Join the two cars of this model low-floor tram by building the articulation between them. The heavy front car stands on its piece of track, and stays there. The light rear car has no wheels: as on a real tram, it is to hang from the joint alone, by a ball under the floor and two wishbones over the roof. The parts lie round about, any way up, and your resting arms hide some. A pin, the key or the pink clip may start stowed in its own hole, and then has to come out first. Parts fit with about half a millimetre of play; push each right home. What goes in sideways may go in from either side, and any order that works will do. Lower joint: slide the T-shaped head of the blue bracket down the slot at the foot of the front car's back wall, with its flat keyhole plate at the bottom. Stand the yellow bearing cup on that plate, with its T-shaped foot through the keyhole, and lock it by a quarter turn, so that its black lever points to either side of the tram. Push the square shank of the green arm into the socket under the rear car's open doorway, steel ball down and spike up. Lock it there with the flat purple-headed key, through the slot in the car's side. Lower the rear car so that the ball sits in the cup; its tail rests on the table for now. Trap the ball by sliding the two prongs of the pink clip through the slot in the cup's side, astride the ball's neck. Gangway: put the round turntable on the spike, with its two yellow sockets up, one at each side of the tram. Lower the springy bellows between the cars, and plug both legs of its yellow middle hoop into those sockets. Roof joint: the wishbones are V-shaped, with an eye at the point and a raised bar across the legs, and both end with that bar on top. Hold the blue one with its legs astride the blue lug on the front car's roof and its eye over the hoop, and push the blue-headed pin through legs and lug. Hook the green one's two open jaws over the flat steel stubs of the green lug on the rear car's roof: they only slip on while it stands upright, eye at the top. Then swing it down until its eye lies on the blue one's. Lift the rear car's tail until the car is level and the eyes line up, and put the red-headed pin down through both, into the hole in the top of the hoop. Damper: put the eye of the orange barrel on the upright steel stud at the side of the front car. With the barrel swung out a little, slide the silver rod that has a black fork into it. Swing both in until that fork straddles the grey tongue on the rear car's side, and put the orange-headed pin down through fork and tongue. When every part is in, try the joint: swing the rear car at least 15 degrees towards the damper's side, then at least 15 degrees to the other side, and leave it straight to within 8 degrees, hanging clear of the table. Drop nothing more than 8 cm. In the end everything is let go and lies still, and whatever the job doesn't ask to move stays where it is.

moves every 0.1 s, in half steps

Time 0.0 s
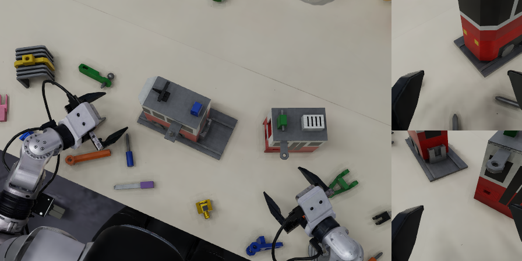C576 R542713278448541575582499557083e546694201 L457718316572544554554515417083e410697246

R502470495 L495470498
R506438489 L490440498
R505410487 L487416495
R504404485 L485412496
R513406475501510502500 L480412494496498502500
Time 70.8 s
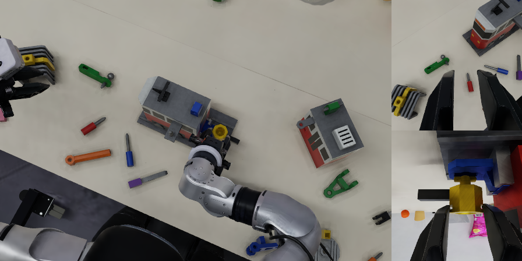C576 R511721305530570565410498543031e538675255 L434674316565568534548499412022e401656258

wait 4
R500502500
R500506500
R500508500498500501490
R500510500
R499512498
R498516496
R498516496
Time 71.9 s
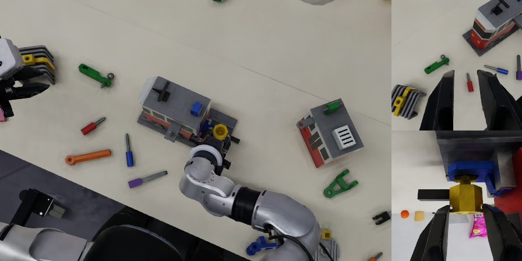C576 R511722305530570565410498543031e538676255 L434674316565568534548499412022e401656258

R499516498e493498505
R500514500e495496504
R501516497
R501516497
R501516497
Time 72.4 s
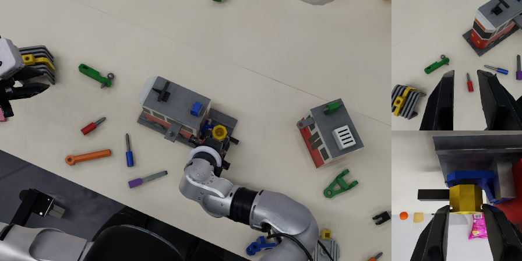C576 R511724305529570566410498543031e537676255 L434674316565568534548499412022e401656258

R501512497
R501508497
R501506497
R501504497
R501504497
R499504498
hold
R500502500500486500490
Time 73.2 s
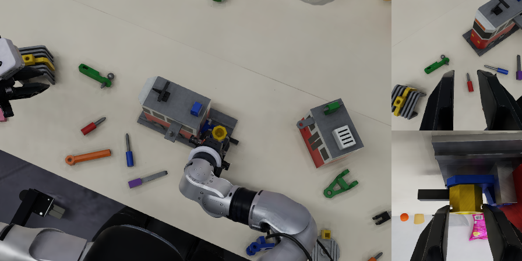C576 R511725305529570565410497543031e537677255 L434674316565568534548499412022e401656258

R500502500500472500490
R499502498500462500490
R497502499499460498490
R497502499499458498490
R499502498499458498490
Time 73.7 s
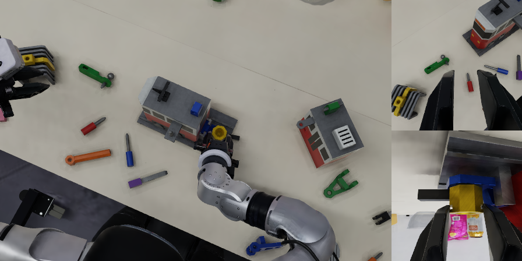C576 R511725305513570570402497520031e543672252 L434674316565568534548499412022e401656258

R501502497502460499490
R499502498501460497490
R499502498501460497490
R499504498499458498490
R502502499499458498490
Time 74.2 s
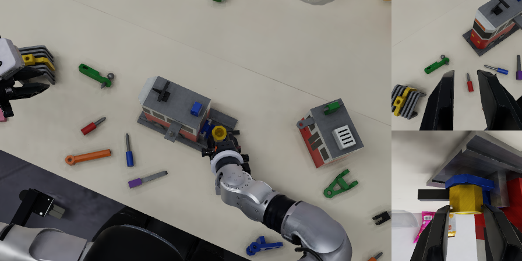C576 R511725305489569572401497487031e548667248 L434674316565568534548499412022e401656258

R501502497499458498490
R499502498499460498490
R502502499501460497490
R499502498499460498490
R500502500500460500490
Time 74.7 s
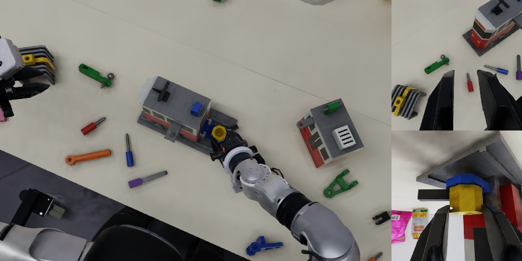C576 R512725305468569566409498458031e549664247 L434674316565568534548499412022e401656258

R502504499499460498490
R502502499502460499490
R502504499501460497490
R502502499501460497490
R502502499499460498490
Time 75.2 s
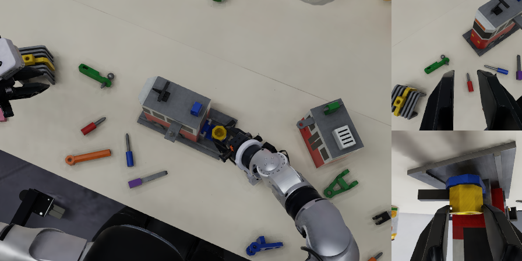C576 R512725305450568554426499433031e549664248 L434674316565568534548499412022e401656258

R502502499499460498490
R503502501499460498490
R503502501501460497490
R502502499500460500490
R502502499502462499490
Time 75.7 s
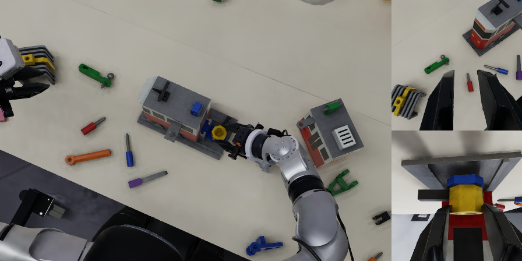C576 R512725305437568537450500414031e546666251 L434674316565568534548499412022e401656258

R504502500500476500490e478508520
R502502499499490498490e486500513
R504504498
hold
hold
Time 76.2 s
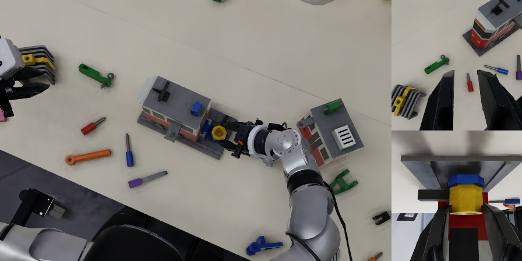C576 R512725305434568532457501410031e543667253 L434674316565568534548499412022e401656258

hold
R500502500500500500540
R500500500500500500540
R499496503502500499540
R501492506504500500526
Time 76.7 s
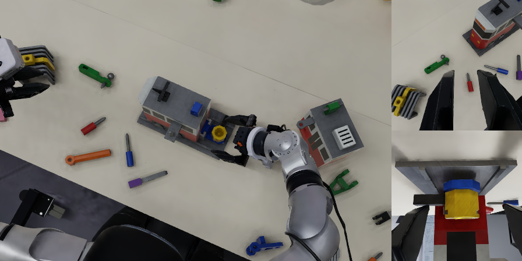C576 R511726304434569530457499410075e543667253 L434674316565568534548499412022e401656258

R513482501504500500511
R525472498
R529464492e513464490
R526464489e509464492
R524462490504506509500
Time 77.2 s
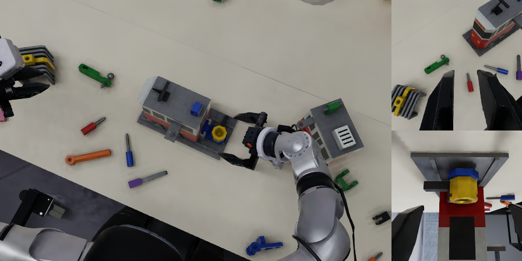C576 R516720303435569532457501410082e546662250 L434674316565568534548499412022e401656258

R525462493507514516500
R524452496515528528500
R522442501523538538500
R529434502526552545500
R528430503528558549500
